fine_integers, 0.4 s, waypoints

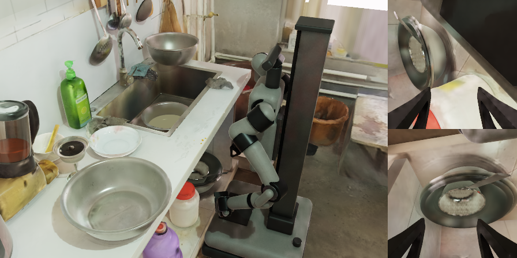R 187 -259 283, 38 -6 -92, 17 99 1, 57. L 158 70 219, 30 -69 -66, -33 58 -75, 52. Camera -237 1417 1618, 31 -77 -56, -93 -37 0
18720,-25886,28303,2316,27409,-350,5668,15824,6978,21942,-6538,26668,-12231,5173

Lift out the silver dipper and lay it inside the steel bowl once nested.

19784,-20285,24802,2044,26680,-492,5766,17258,868,25357,-6619,25361,-12501,5201
